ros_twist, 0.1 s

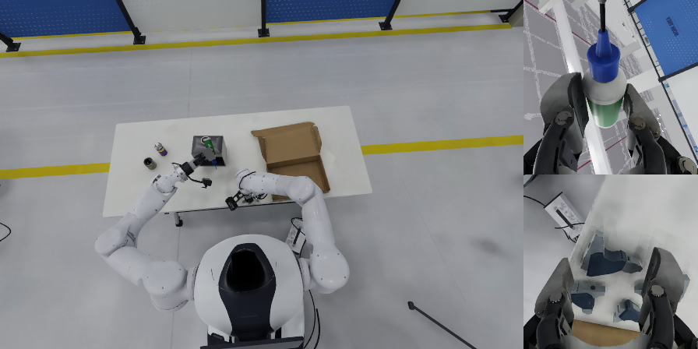R 410 14 16, -4 7 -100, 88 48 0, 72. L 553 151 301, 55 -83 1, 45 29 -85, 36. Camera 2 -45 1335, 38 -3 -93, -8 -100 -1

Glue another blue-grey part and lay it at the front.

right_twist: {linear: {x: 0.003, y: -0.002, z: 0.000}, angular: {x: 0.00, y: 0.00, z: 0.00}}
right_gripper: {position: 0.072}
left_twist: {linear: {x: 0.000, y: 0.000, z: 0.000}, angular: {x: 0.00, y: 0.00, z: 0.00}}
left_gripper: {position: 0.022}
